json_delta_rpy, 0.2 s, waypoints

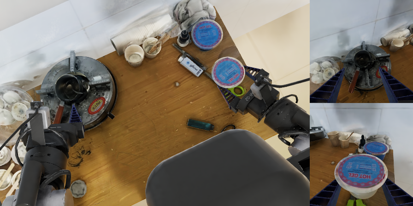R 292 -275 59, 90 34 -27, 35 -94 0, 74. L 381 172 197, 75 -31 -58, -38 -92 0, 76. Camera 147 25 1113, 15 -8 -99, -44 -90 0

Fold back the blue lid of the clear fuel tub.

{"right": {"position": {"x": -1.5, "y": 21.3, "z": 3.7}, "rotation": {"roll": 0.1, "pitch": -0.4, "yaw": 0.8}, "grip": 0.59}, "left": {"position": {"x": -18.4, "y": -10.9, "z": -10.8}, "rotation": {"roll": 0.1, "pitch": 0.3, "yaw": -0.8}, "grip": 0.57}}
